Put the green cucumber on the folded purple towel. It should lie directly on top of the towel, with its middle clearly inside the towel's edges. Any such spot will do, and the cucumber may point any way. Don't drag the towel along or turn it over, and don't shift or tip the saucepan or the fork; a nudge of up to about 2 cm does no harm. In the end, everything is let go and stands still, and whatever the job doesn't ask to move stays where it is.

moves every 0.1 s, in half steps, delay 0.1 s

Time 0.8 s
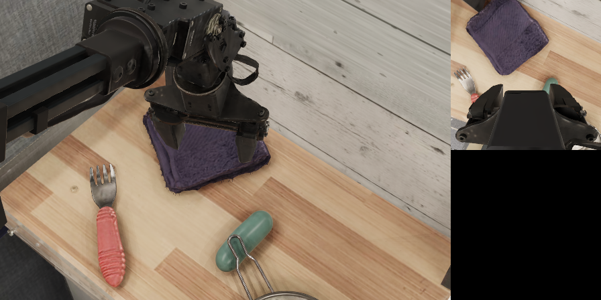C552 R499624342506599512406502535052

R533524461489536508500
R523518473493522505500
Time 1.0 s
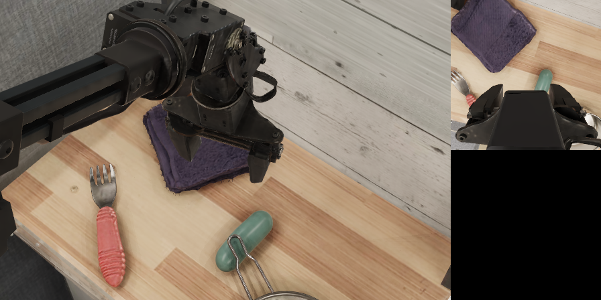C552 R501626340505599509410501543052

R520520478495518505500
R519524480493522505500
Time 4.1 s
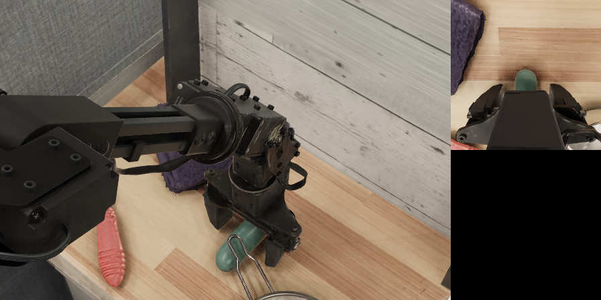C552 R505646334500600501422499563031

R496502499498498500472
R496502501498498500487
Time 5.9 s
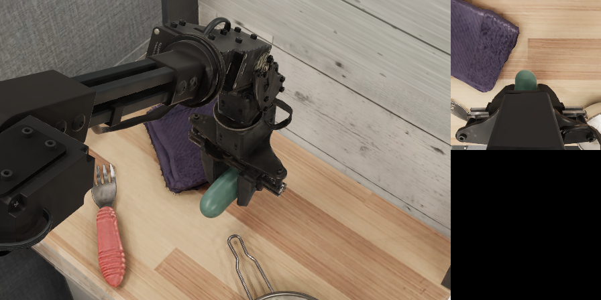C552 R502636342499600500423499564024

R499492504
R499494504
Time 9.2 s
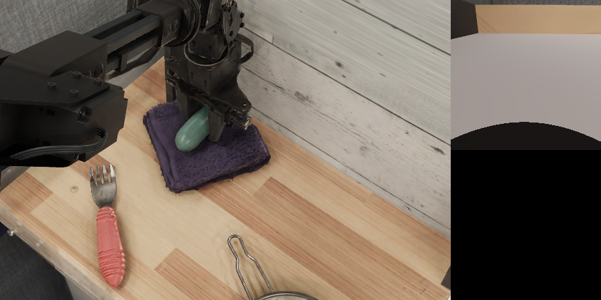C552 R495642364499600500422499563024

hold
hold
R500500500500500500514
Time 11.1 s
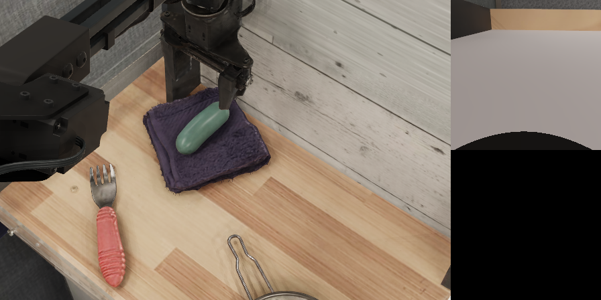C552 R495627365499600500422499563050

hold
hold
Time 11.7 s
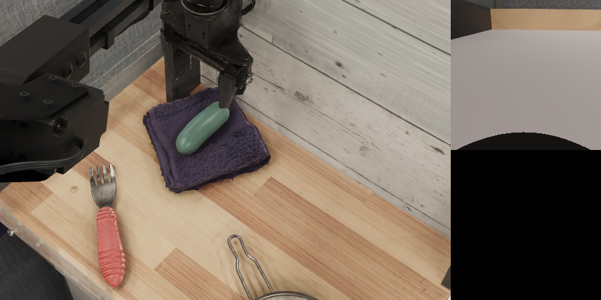C552 R495627365499600500422499563050

hold
hold
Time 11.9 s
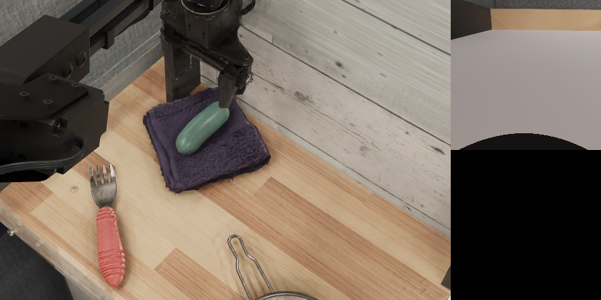C552 R495627365499600500422499563050

hold
hold
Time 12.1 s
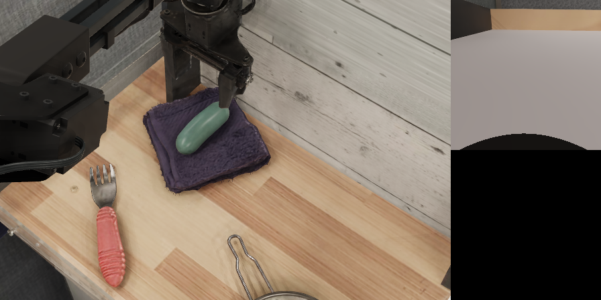C552 R495627365499600500422499563050

hold
hold
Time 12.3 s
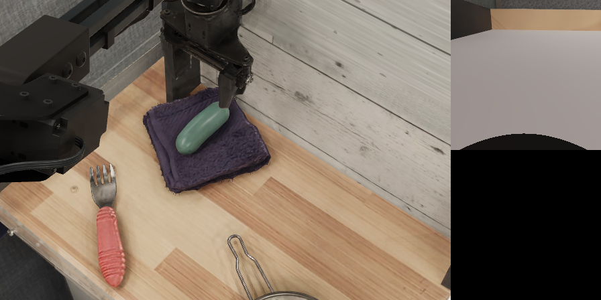C552 R495627365499600500422499563050

done
